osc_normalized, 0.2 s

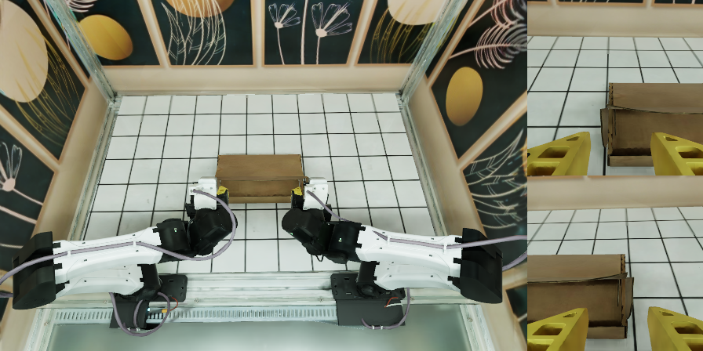R 220 -133 182, 94 2 -34, 2 -100 -2, 38. L 221 124 190, 94 -2 -35, -2 -100 2, 37. Camera -167 -8 963, 49 -1 -87, -1 -100 0

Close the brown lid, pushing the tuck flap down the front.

[0.097, 0.060, 0.102, -0.002, 0.188, 0.004, 0.18, 0.013, -0.016, 0.056, 0.010, 0.063, -0.002, 0.21]
